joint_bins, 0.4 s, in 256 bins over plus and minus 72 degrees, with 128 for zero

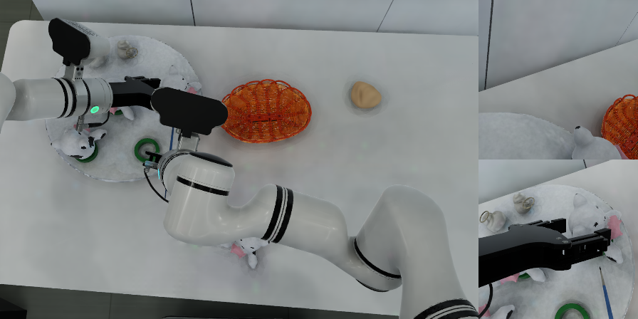R joints 76 125 -116 -71 -149 -80 266, 374 116 162, 38 25 -89, -11 -94 -31, 3. L joints -45 -103 77 41 110 67 -135, 508 132 145, 37 -60 -71, -61 -73 30, 62. Camera 148 -3 925, 29 0 -96, 1 -100 0

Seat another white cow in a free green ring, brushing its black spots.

135 122 122 143 140 142 125 0 146 140 124 156 122 147 120 255
